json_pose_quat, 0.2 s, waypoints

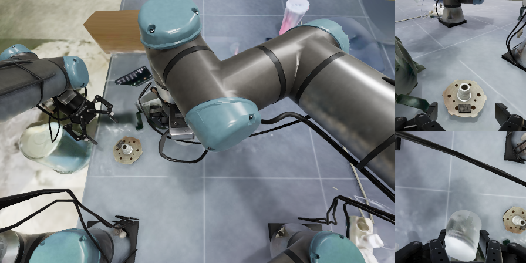R 292 39 252, -1 0 -100, -6 100 0, 53. L 340 301 96, -44 -61 -66, -81 59 0, 87. Camera 73 2 748, 39 1 -92, 1 -100 -1
{"right": {"position": [0.292, 0.039, 0.252], "rotation": [0.004, 0.031, -1.000, -0.002], "gripper": 0.053}, "left": {"position": [0.340, 0.301, 0.096], "rotation": [0.369, 0.414, -0.811, 0.189], "gripper": 0.087}}

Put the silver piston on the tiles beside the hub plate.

{"right": {"position": [0.301, 0.077, 0.134], "rotation": [0.003, 0.029, -1.000, -0.001], "gripper": 0.012}, "left": {"rotation": [0.369, 0.414, -0.811, 0.187], "gripper": 0.088}}
